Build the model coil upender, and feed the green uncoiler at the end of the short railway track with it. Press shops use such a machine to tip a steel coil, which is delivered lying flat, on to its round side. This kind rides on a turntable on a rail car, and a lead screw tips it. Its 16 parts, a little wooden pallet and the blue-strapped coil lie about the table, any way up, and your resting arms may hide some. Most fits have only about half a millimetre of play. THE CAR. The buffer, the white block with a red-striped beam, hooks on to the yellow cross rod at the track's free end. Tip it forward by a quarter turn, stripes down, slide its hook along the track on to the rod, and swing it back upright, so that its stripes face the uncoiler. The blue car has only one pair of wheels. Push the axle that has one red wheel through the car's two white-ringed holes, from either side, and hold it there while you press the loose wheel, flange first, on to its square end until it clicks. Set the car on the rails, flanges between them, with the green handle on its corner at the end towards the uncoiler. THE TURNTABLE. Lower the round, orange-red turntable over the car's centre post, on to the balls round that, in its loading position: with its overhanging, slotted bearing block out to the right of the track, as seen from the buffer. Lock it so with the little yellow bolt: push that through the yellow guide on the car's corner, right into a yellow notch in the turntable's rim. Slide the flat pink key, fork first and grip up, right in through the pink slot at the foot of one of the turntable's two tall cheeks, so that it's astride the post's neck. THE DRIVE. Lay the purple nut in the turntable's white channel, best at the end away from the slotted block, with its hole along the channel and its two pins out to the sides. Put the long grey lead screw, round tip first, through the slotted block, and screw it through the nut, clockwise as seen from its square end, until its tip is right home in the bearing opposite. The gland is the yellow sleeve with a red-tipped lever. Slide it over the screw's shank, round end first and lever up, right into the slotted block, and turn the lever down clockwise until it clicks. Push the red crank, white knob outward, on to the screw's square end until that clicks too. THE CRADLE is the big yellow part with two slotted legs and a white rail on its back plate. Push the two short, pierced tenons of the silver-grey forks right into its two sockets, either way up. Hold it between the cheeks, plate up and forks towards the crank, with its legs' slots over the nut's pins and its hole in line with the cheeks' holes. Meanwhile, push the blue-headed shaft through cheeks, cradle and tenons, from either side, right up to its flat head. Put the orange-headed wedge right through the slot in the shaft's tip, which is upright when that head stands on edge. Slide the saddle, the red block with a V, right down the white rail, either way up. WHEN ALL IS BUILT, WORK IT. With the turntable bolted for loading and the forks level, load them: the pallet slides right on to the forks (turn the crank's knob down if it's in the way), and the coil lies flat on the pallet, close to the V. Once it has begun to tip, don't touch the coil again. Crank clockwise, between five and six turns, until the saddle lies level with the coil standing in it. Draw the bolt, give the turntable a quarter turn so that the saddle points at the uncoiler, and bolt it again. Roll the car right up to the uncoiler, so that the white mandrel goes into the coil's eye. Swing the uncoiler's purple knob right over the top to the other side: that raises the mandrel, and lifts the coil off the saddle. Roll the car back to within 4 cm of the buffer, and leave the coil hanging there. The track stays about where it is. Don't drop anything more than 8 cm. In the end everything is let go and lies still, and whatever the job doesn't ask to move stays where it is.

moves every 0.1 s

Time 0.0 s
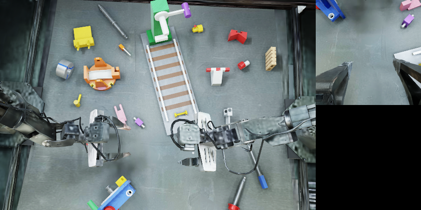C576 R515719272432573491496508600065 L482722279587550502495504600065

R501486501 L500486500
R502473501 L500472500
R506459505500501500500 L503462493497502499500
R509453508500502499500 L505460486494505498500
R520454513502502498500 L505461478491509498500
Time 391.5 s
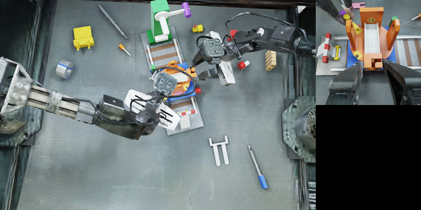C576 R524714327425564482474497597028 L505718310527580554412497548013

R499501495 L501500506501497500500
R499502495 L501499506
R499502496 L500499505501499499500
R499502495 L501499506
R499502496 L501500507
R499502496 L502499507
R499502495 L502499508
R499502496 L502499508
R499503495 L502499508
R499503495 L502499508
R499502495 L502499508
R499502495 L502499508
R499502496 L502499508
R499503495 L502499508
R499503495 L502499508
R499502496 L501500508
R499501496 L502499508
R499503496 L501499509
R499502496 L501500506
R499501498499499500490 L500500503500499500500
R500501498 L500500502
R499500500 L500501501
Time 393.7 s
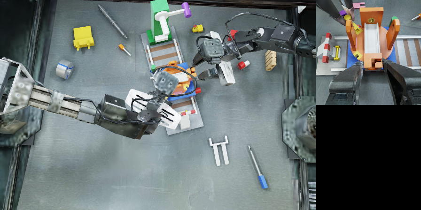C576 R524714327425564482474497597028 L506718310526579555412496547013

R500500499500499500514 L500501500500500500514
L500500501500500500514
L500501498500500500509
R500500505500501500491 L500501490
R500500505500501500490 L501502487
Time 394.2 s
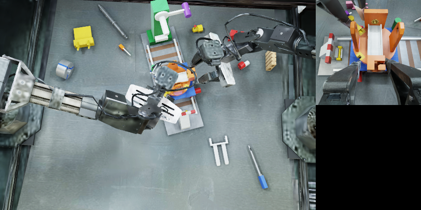C576 R524714325425564481473498596036 L505718314525579556411496545026

R500500504500501500494 L501502487
R500501503 L501502487
R500501503 L501501487
R501501503 L501501487
R501501503 L501501487
R501501503 L501501487
R500500504 L501501487
R500501503 L501501487
R500501503 L499496486
R500500504 L497492482
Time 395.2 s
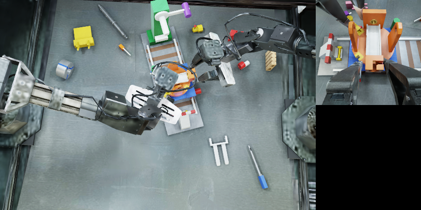C576 R524714325425564481473497596033 L505718314524579557411495545026

R501501504 L496486480
R500501503 L495483477
R501501504 L495481476498503499500
R501501504 L495483478498502499500
R500501504 L498485486
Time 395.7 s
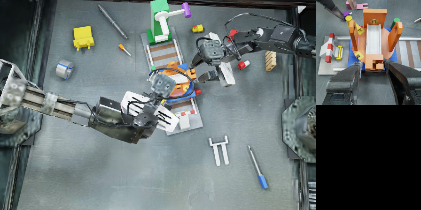C576 R524714325425564480472498596032 L503714308524579556411495546027

R500501504 L498487491
R500501504 L499487491
R500501504 L500487491
R500501504 L500486491
R500501504 L501488492
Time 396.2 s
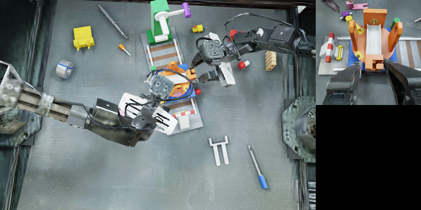C576 R524714325425564480472498596032 L502711306524579556411494545027

R500501504 L501490493499502498500
R500500504 L502493494
R500501504 L502494495
R500501504 L501494496
R500501504 L501495496
R500501504 L502494496
R500501504 L501495496
R500500504 L501495496
R500500504 L501495496
R500500504 L501495495
R500500503 L501495495
R500500502 L501495496
R500499503 L501495495
R500500503 L501495496
R500500503 L501495495
R500499503 L501495495
R500499503 L501495496
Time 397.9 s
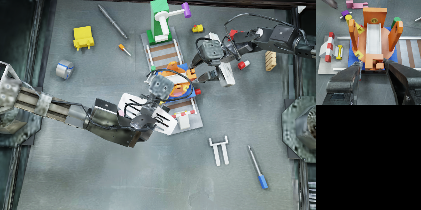C576 R524714325426564480472498596032 L502710305524579556411495546027

R500499504 L501495495
R500499503 L501496496
R500499503 L501499498
R499499502
R499498502 L501499498
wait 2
L500498499
R501500499
R501500496 L501499498
R502499493
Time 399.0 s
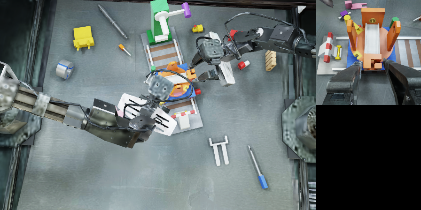C576 R524714326425564481473498596032 L502709305525579555412496546027

R503499490
R503500489
R503500488
R503500487
R502499487
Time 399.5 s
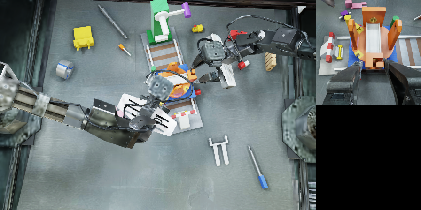C576 R525714325425564482475498597032 L502709304525579555412496547027

R503499486
R503499486
R502499487
R502500490
R501500492
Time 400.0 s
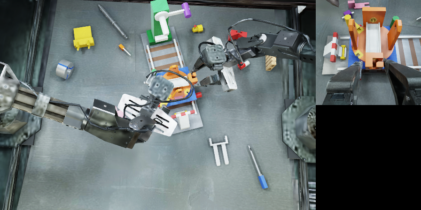C576 R526714323425564482475497597032 L502709304526579555412496547027

R501499492
R501500492
R501499492
R501500492
R501500492
R501501492
R501500492
R502500493
R501500492
R501500492
R501500493
R501500492
R501500493
R501500492
R501501492
R501500493
R501500492
R501500492
R501500493
R501500492
R501500492
R501500492
R500500495
R500500498500499500500
R500501499
R499500499500500500515
R500501498500499500515
R500500498500499500509
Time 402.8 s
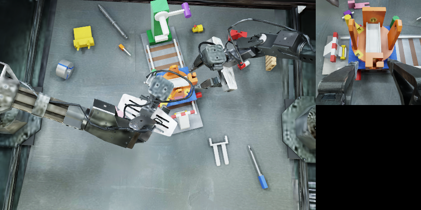C576 R526714323425564482475498597046 L502709304526579555412496547027

hold
R499500498
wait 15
R509491500499500500500 L492489500499503501500
R518482501498499499500 L485477500498506503500
R521477496495499497500 L476471499496510505500
R521479491493499494500 L469473498496512506500
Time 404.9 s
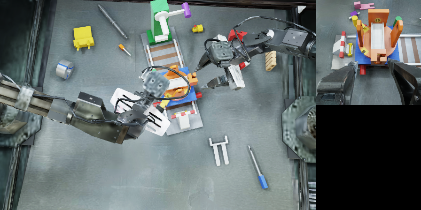C576 R530709320427565477472503596047 L497700303529582550417495555027

R514485492495499495500 L475484499497509505500
R512487489495499492500 L473487501496510505500
R511487486493500489500 L467489501496513507500
R509488486494500491500 L471489501496511505500
R510490485495500489500 L469491500496512505500
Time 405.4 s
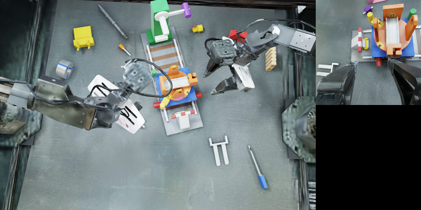C576 R535704314437571469473518595047 L485692302532586540429494570027

R512491485495501485500 L465493498496515505500
R509492488496501488500 L472495499497512504500
R508495490498502487500 L470496498497513503500
R507497491498504484500 L466497498497516504500
R505498493499503488500 L474499498497512503500
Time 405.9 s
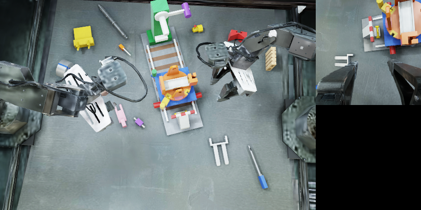C576 R539701308453582466482529594047 L471686300537589528448495585027

R502502495500504487489 L473501498497512503500
R500506496500507484489 L468502495497516502500
R496510495501508481494 L462502494497519501500
R493512495503509481500 L462503492497520501500
R491513496505510482500 L464506492498521500500
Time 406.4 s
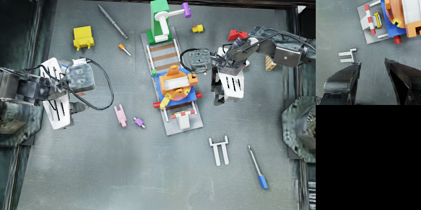C576 R539705306473592470503532595037 L456683298544589513474499597027

R490512497507511483500 L465508491498520500500
R488511498509511485500 L467510490499520499500
R486510498510512486500 L468512490499520498500
R484510499512513488500 L481512493499512500500
R483509498513513490500 L493511498499504502500
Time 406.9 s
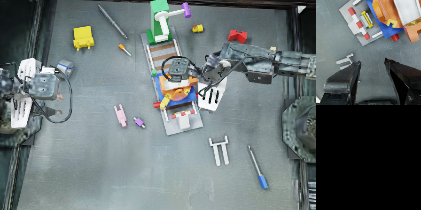C576 R533710304492599486528515595037 L443683294552586499501501600027

R481508498515513492500 L500510499500501503500
R479506497516513494500 L502508500500500503500
R478505497516514497500 L502509499500500503500
R476505495516514499500 L502508500500500503500
R475503495517514501500 L502508499500500503500
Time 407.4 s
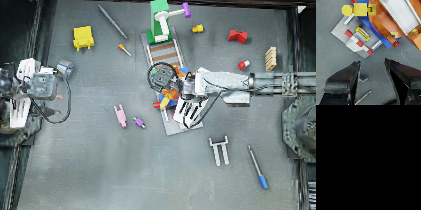C576 R525713302500600510550491586037 L443683294552585498502501600027

R474502494517514503500 L502509499500500504500
R472500492517513505500 L502509500500500504500
R471500491517513507500 L502509500500500504500
R468499490516512510500 L502509500500500504500
R465500490516512511500 L502509500500500504500
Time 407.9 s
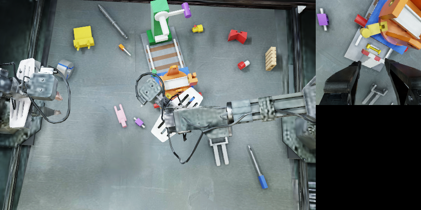C576 R513715297499594534569477568037 L443683294552585498502501600027

R461501490515511513500 L503509499500500504500
R460503489513511513500 L503509500500499504500
R471501493509507510500 L502509500500499504500
R471501494509507511500 L503509499500500504500
R466503493510508513500 L502509500500500504500
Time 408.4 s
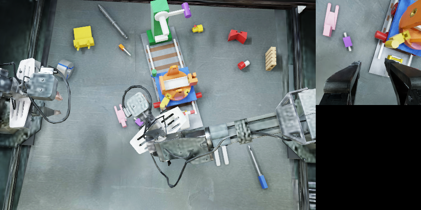C576 R499719293491587549582478552037 L443683294552585498502501600027

R471501492508506511500 L502509500500499504500
R471502489508506512500 L502509500500499504500
R468501489508507515500 L503509499500500504500
R473500491507505513500 L503509500500499504500
R476500492506504512500 L503509499500499504500
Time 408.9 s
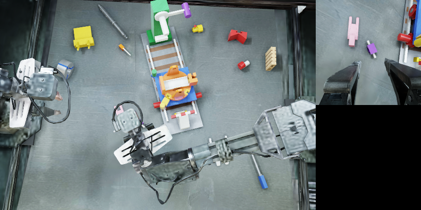C576 R487723288484579559590487542037 L443683294552585498502501600027

R478500495505504511500 L503509499500500504500
R479500496504504511500 L503509500500500503500
R483498497503503509500 L502509500500500504500
R487498500503502507500 L502509500500500504500
R488497502503501506500 L503508499500499504500
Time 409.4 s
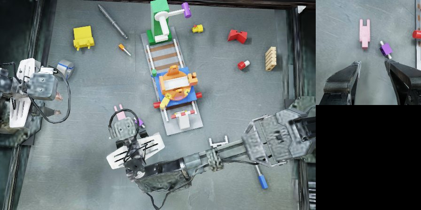C576 R481726286480574564593494536037 L443683294552585498502501600027

R490498503503501505500 L503508499501500504500
R490497504502501505500 L502509499500500503500
R490497502501500505500 L503509498500500503500
R490496503502500506500 L503508498500500504500
R491495504502500505500 L503509499500500504500
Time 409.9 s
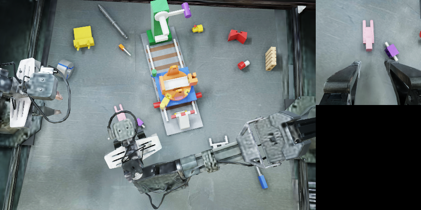C576 R479729286478572566594497535037 L443683295552585499502500600027

R493493504501500504500 L502509499500500504500
R494491503501500503500 L503508498500500504500
R495491503501500503500 L502509498500500504500
R496490503501500503500 L503508498500500504500
R496491503501500503500 L503508498500500504500
R496491503 L503508499500500503500
R496490503501500503500 L503508498500500503500
R496491502 L503508499500500503500
R496491502 L503508499500500504500
R497491503 L503508498499500504500
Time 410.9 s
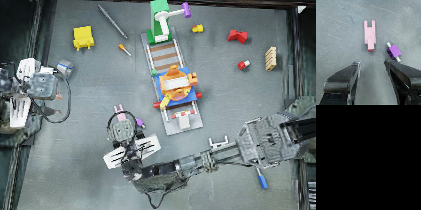C576 R478730286477572566594498535037 L443683295552585499502500600027

R497491503 L502508498499500504500
R497491502 L503508499500499503500
R497491503 L503508500500499503500
R496491502 L503508499500500503500
R497491503 L502509499500500504500
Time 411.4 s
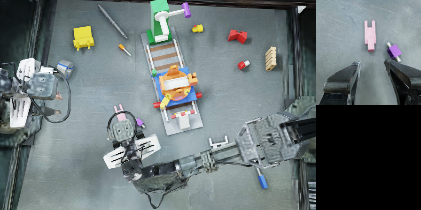C576 R478730286477572566594498535037 L443683295552585499502501600027

R497491503 L502509499500500504500
R497491503 L502508499500500504500
R497491502 L503508499500500504500
R497492502 L503508498500500504500
R497491502 L503508499500500503500
R497491503 L503508499500500503500
R497491503 L503508499500500504500
R497491503 L503508499500500503500
R497491503 L503508499500500503500
R497490503 L503508498500500504500
R497491503 L502509499500500504500
R497491503 L502509499500500504500
R497491502 L503508499500500504500
R497491503 L503508499500500504500
R497491502 L503508499500500503500
R498493502 L503508498500500503500
R498493502 L503508498500500503500
R497491502 L503508499500500504500
R498492502 L503508499500500504500
R498492502 L503508499500500504500
R498491502 L503508499500500503500
R498492502 L503508498500500503500
R498492502 L503508499500500504500
R498492502 L503508499500500503500
R497492502 L503508499500500504500
R498492502 L503508499500500503500
R498492502 L503508498500500503500
R498492502 L503508498500500504500
R498492502 L503508499500500504500
R498492502 L503508499500500504500
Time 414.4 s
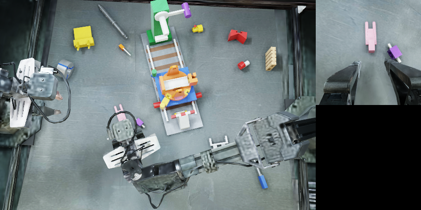C576 R478729287476571566594498535037 L443683295552586499502500600027

R498493501 L503508498499500503500
R498492502 L503508498500500503500
R499493502 L503508499500500504500
R499493502 L503508499500500504500
R499493502 L503508499500500503500
R499493501 L503508499500500503500
R499493502 L503508499500500504500
R497498505 L503508499500500504500
R495502509 L502508499500500504500
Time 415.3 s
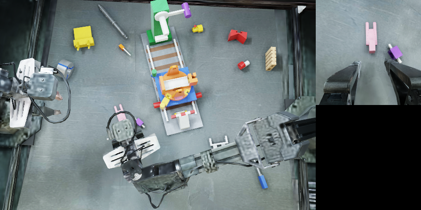C576 R477729287476571566593499536037 L443683295552586499502500600027

R494507513 L503508498500500503500
R495510517 L503508499500500503500
R497510514 L503508499500500503500
R498511512 L503508499500500504500
R498510511 L503508499500500504500
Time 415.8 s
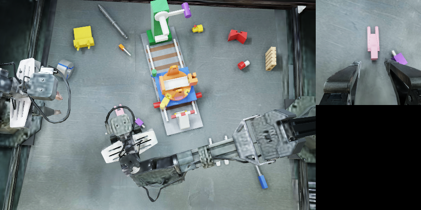C576 R475732291475571566593500536037 L443683295552585499502500600027

R498510511 L503508499500500504500
R498510511 L503508499500500504500
R499510510 L503508499500500503500
R498509510 L503508499500500503500
R498508510 L503508499500500503500
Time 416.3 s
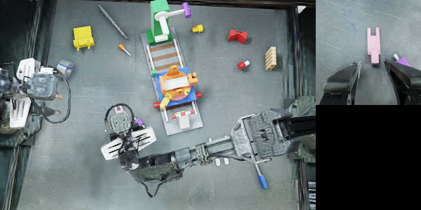C576 R474735293475571566593500536037 L443683295552585499502500600027

R499505508 L503508499500500504500
R499503506 L503508499500500504500
R500502505 L502507499
R500502505 L502506499
R500502505 L502506499
R500503505 L502505500
R500501505 L501505500
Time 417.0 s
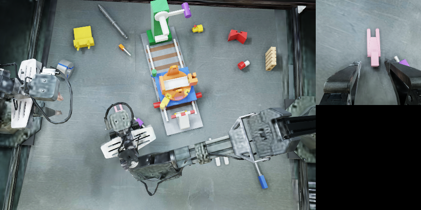C576 R474735294475571566593500536037 L443684294551586499502500600027

R500502504 L501505500
R500502503 L502506500
R500501502 L502505499
R500501502 L502506500
R500502502 L502506499
R500501503 L502506500
R500502503 L502505499
R500501502 L502506499
R500501502 L502505500
R500501503 L502505499
R500501502 L502506500
R500501502 L502506499
R500501503 L502505499
R500501502 L502505500
L502505500
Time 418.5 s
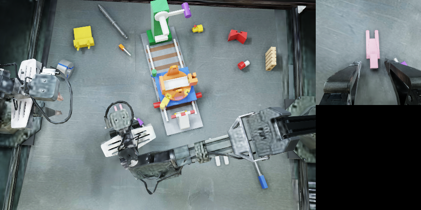C576 R474736295475571566594500535037 L443684294551586499502501600027

L502506499
L502505499
L502506500
R500500499500500500464 L502505500
R500500500500500500464 L502506500
R500501500500500500478 L502506499
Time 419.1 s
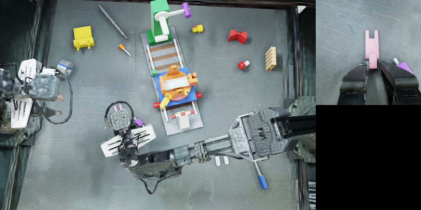C576 R474736295475571566594500535011 L443684294551586499502501600027

R500500499500500500490 L502505500
R500500499500500500490 L502506500
R500500500500500500490 L502506499
L502505499
L502506499
L502506500
L502506499
L502505499
L502506500
L502505499
L502506499
L502506500
L502506500
L502506499
L502505499
L502505500
L502505500
L502505499
L502505500
L502506500
L502505500
L502505500
L501505499
L502506499
L502506500
L502505500
L502506500
L502506500
R502487499 L516504505501499498507
R505475498 L530503510502498494507
R504473497 L528503510502497495505
R508467495500501502490 L529503513503497495500
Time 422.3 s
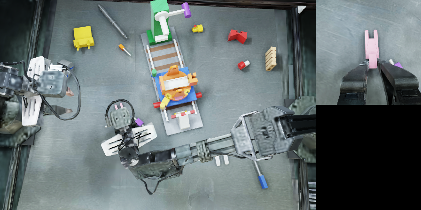C576 R476732295477571567594499534011 L450683297557582501500499600033

R515466492 L534501515504498494500
R516465490499500501490 L535500517503497493500
R520467488498501501490 L536499520504497492500
R526469488 L538497522505497490500
R530470489499502501490 L540495524505497489500
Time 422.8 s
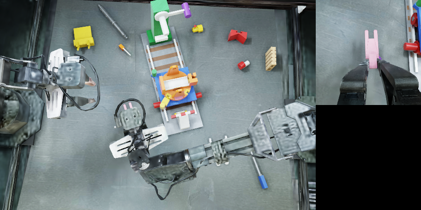C576 R484721293478571567595498532011 L464683304567574508496493600033

R532471489 L539495526505497490500
R535474490499502501490 L537495528506497490500
R536475492 L536495529506497490500
R538477494500502501490 L535495531507498489500
R539480495 L534494534507497489500
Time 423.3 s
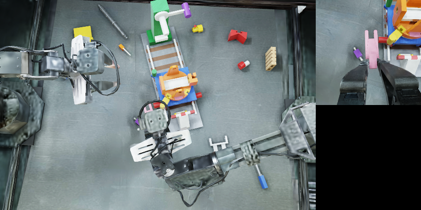C576 R499712290480571568596499529011 L479681315577561517490485598033

R539482496500502501490 L533494535507497489500
R540484497 L531496536507497490500
R541488499500502500490 L529499537507497490500
R534492499 L524499531506497491500
R530501500500502500490 L521511527502497494500
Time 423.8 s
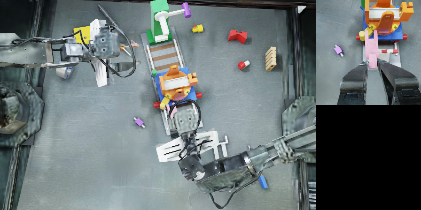C576 R515707289482570569597500526011 L491681329584548525484477596033

R527509501500503500490 L519521523499497496500
R519516502 L514532516494496498500
R511519501501501500490 L508539507491495501500
R505517501 L503540501490496503500
R503518502501501499490 L500541498490496504500
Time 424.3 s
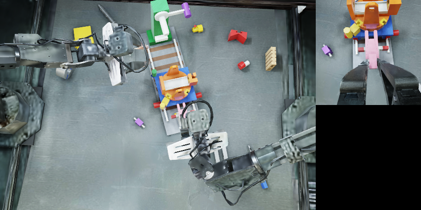C576 R521712290483570570598501522011 L496693333583550525480485597033

R500518503 L497543496489495505500
R500518505 L497543494489496505500
R501513505 L498542494490496504500
R502508505 L500538494491497504500
R502506503 L500532495493497504500
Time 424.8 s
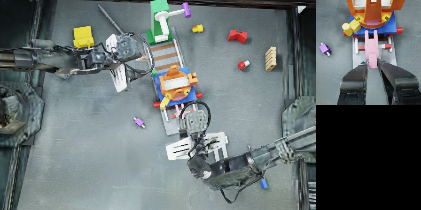C576 R520716291483570569597501523011 L495709331578558523474497597033

R502505502 L504527497495498503500
R502505503 L506522498497499502500
R502505503 L507517500
R502505503 L508512500499500500500
R502505503 L508507500
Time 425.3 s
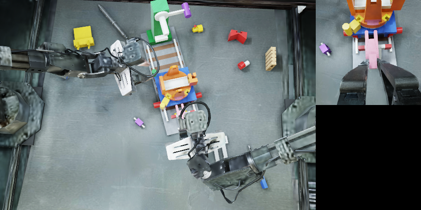C576 R520716291483570569597501523011 L497717331576561521473500596033

R502505503 L507505501
R502505503 L508504502
R502505503 L509505502
R502504502 L509505502
R502503502 L508503502
